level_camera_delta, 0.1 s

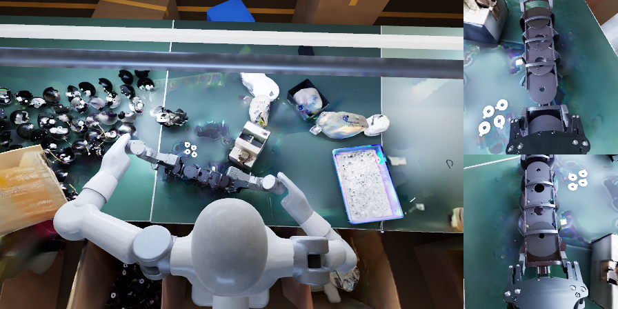R -3 1188 227, -69 70 18, 26 1 97, 59. L -246 1183 293, 61 78 -15, -26 2 -97, 59. Camera 1277, 0 96 29, 100 0 0

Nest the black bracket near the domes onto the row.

R500500500500500500459 L516499497502501502459
